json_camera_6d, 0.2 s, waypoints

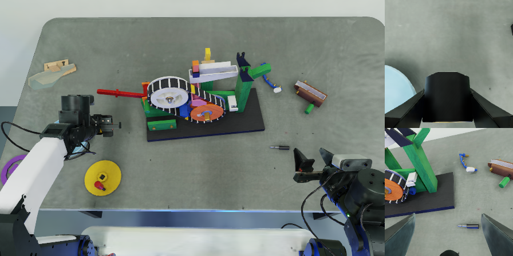R 286 59 686, -22 -59 77, 96 2 29, 69. L -283 -11 844, -3 -12 99, 100 -2 3, 46. Camera 851, -1 -43 -90
{"right": {"position": [0.286, 0.059, 0.686], "rotation": [0.186, -0.805, -0.563, 0.958, 0.021, 0.287], "gripper": 0.069}, "left": {"position": [-0.283, -0.011, 0.844], "rotation": [-0.015, -0.992, -0.121, 0.999, -0.019, 0.031], "gripper": 0.046}}

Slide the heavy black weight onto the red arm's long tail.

{"right": {"position": [0.286, 0.059, 0.686], "rotation": [0.188, -0.805, -0.563, 0.958, 0.022, 0.288], "gripper": 0.070}, "left": {"position": [-0.286, -0.037, 0.831], "rotation": [0.075, -0.972, -0.223, 0.997, 0.073, 0.017], "gripper": 0.000}}
